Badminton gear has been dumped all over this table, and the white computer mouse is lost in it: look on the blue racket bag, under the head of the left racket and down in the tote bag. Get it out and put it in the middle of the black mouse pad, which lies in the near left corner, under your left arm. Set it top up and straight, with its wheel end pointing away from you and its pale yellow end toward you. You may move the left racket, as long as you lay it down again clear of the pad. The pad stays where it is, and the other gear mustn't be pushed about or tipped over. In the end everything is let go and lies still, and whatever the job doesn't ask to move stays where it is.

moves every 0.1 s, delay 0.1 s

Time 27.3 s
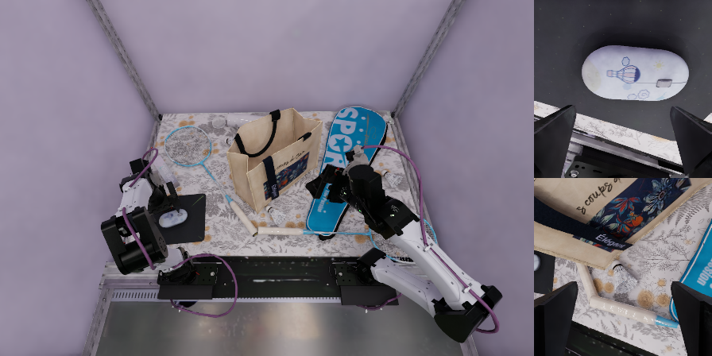C560 R539683349458548577585551514083 L403730343489598514593505536083

L507498508493579496500
L508497507493578497500
L510498506492577498500
L510499505493570499500
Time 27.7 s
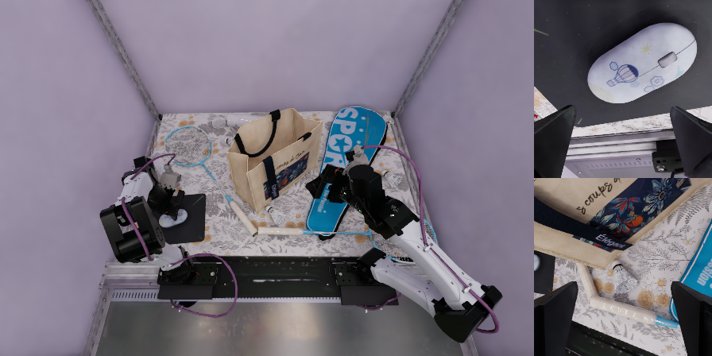C560 R539683349458548577585551514083 L402731343499600507594503467083

L509499504494564500500
L507498503495553500500
L506498502496545501500
L506499500497534500500
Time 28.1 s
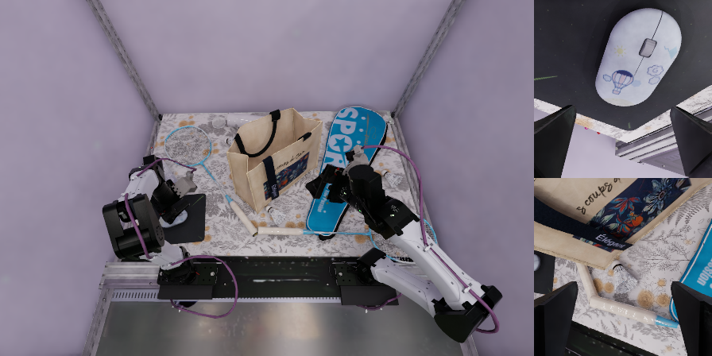C560 R539683349458548577585551514083 L402731345499600501561501421083

L507500499497526499500
L508500497498517498500
L509500495498511498500
L510500495498507497500
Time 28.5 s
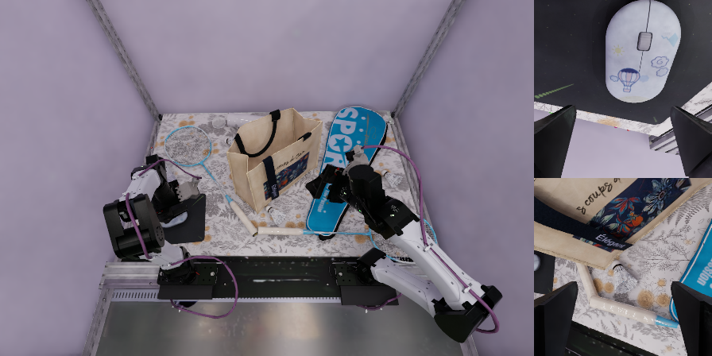C560 R539683349458548577585551514083 L401731346497600500542501409083

L510501494498505497500
L511501494499504496500
L511501494499503496500
L510500494499503496500
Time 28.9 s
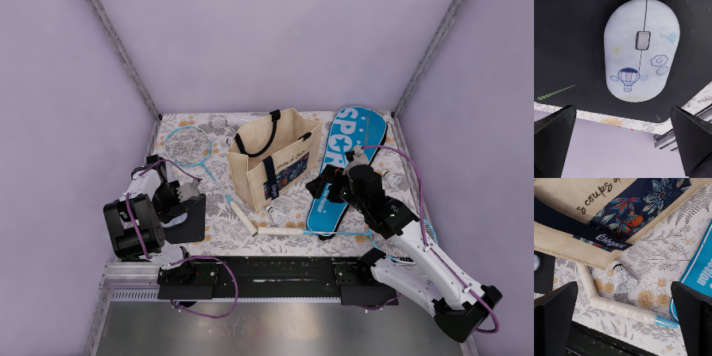C560 R539683349458548577585551514083 L402731346497600499539500408083

L508499497500501497500
L506500499
L504501500
L502501500
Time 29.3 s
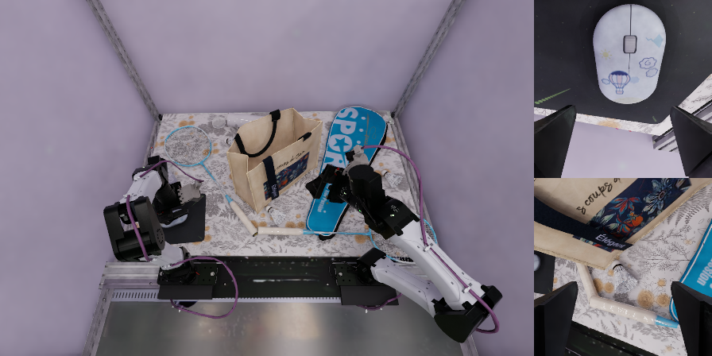C560 R539683349458548577585551514083 L404731345499600499537499407083

hold
hold
hold
hold
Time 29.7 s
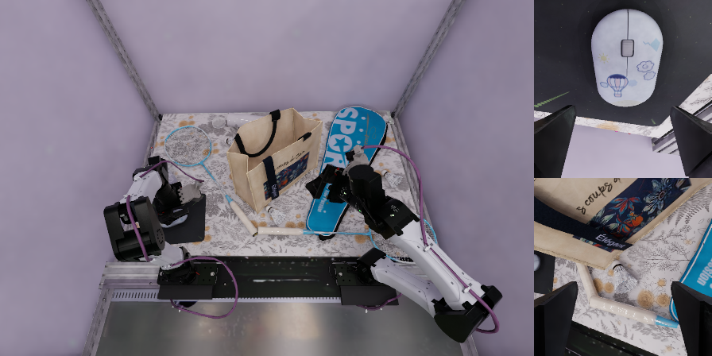C560 R539683349458548577585551514083 L404731345500600499537499407083

L500510500
L500520499500501500500
L500529498
L500532502
L498527506
L498520509503501501500
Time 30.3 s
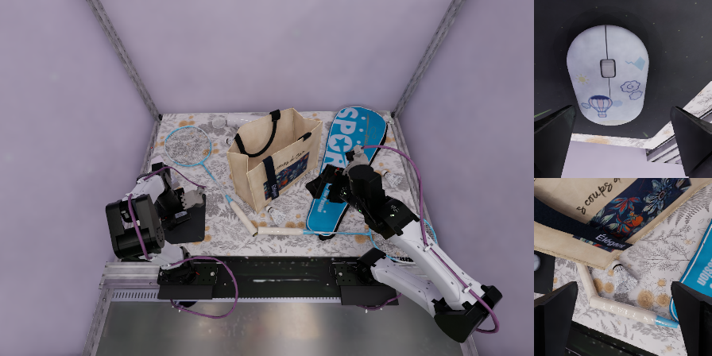C560 R539683349458548577585551514083 L405738341501600495537495407083

L497512510503501501500
L498507509503501501500
L498505506
L499504504
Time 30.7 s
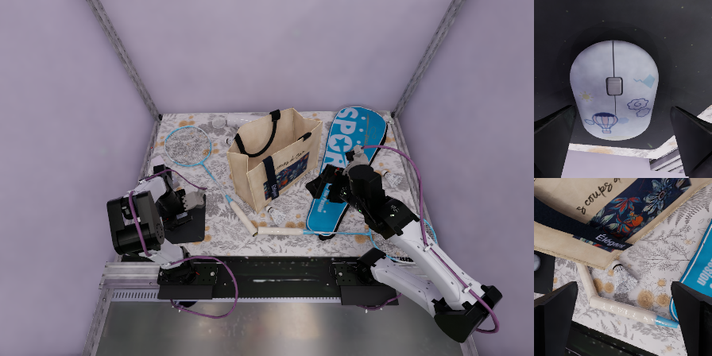C560 R539683349458548577585551514083 L405741342500600497537497407083

L499504503
L499504503
L499504503
L500503502
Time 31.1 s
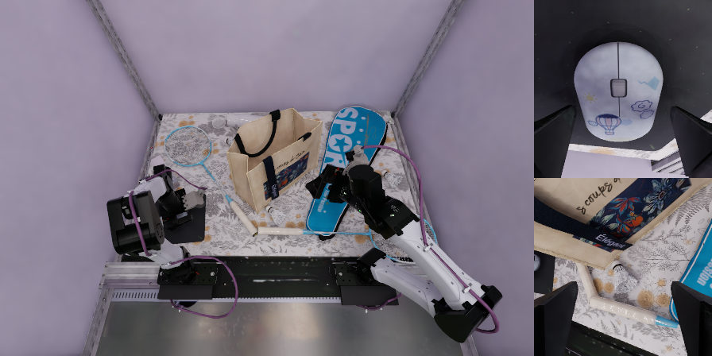C560 R539683349458548577585551514083 L405741343500600498537498407083

L500502501500501500460
L500500500500501500460
L500500500500501500460
L500500500500501500460
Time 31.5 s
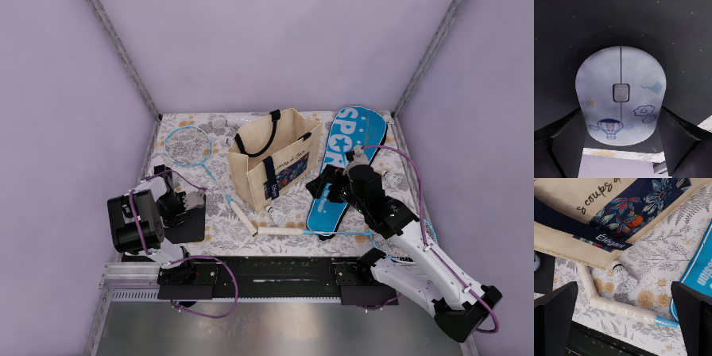C560 R539683349458548577585551514083 L405742343500600498536498407059

L500500500500500500460
L500499500500500500460
L500489500500496500490
L500479500500493500490
L499479501500477500490
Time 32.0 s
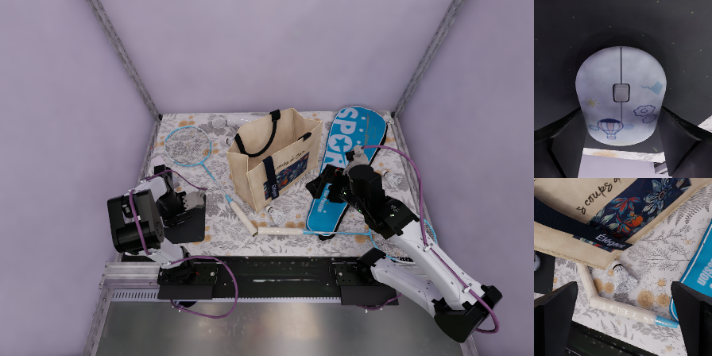C560 R539683349458548577585551514083 L405742343500600498536498407059

L498480504501462501490
L498484507502450501490
L498489505501443501490
L499492502500439500490
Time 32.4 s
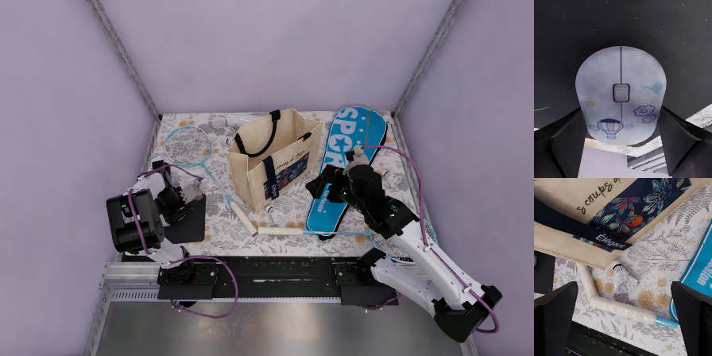C560 R539683349458548577585551514083 L405739344500600498560499420059

L498492502500437500490
L497491503501440501490
L498491505501444501490
L498492505501453501490
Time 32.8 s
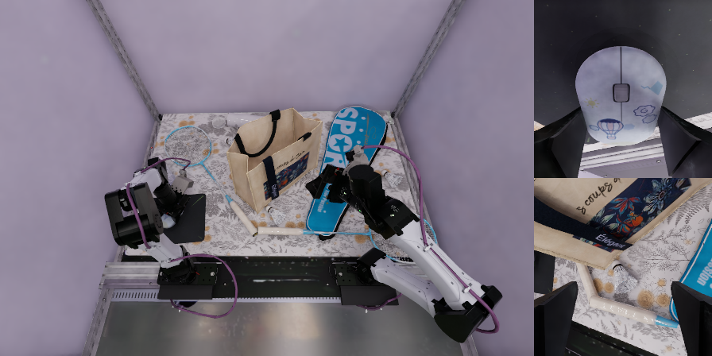C560 R539683349458548577585551514083 L405738344500600497592499461059

L498492505501460501490
L498495505501470501490
L497497505501478501490
L497500506501485501490
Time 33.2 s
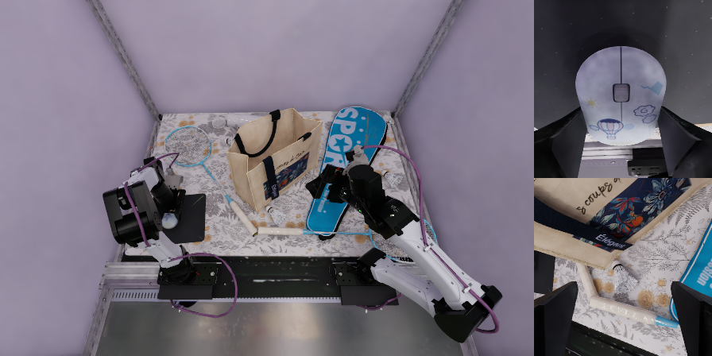C560 R539683349458548577585551514083 L405739344501600497600499493059

L496502506502490501490
L495503506502493501490
L495505506502494501490
L495507505502495501490
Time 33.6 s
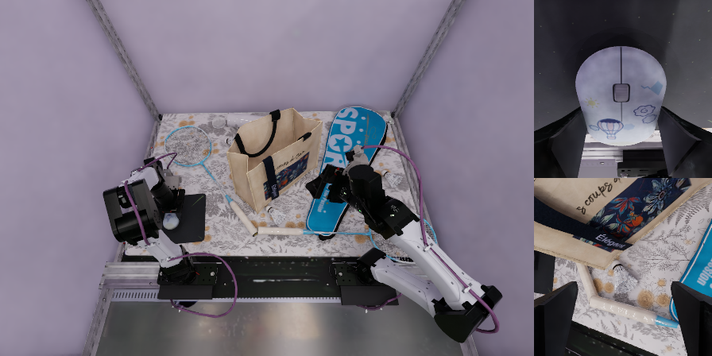C560 R539683349458548577585551514083 L405740344501600496600499499059

L496508503501495501490
L496505502501495501490
L496503502501495501490
L496501502501495501490
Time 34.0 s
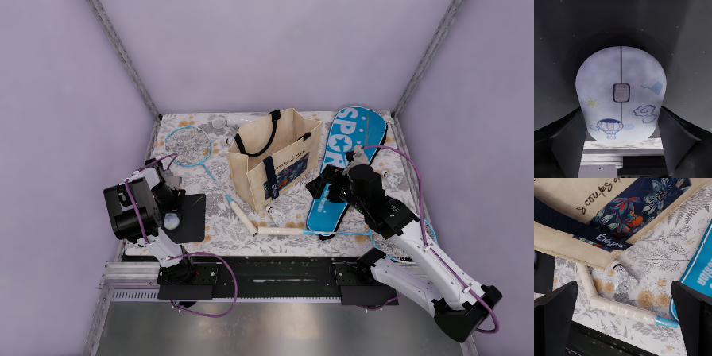C560 R539683349458548577585551514083 L405742344501600497600499499059

L496500501501495501490
L497500501501495501490
L497500500501495501490
L497500500501496501525
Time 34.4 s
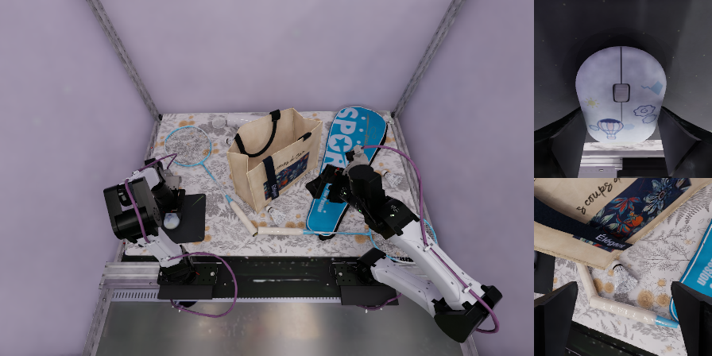C560 R539683349458548577585551514083 L405742345501600497600499500059

L497500500501497501525
L497500500500498501524
L498499501
L499499501
